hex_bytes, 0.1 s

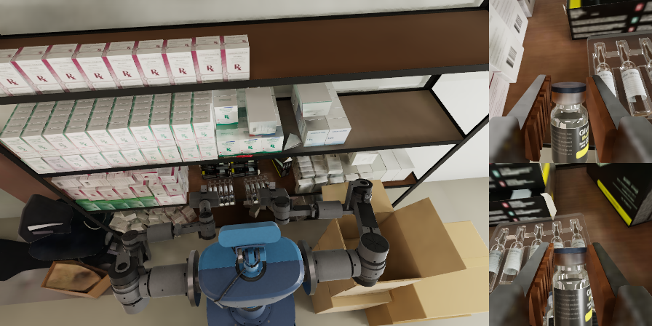R 110 1177 648, -10 55 83, 99 10 6, 19. L -228 1187 628, -20 64 75, 98 16 12, 19. Camera 1278, -1 83 56, 100 1 0

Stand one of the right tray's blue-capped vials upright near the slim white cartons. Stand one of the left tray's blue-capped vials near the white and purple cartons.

80B8498017E18577F7C617F67F27FA8008667EAC84
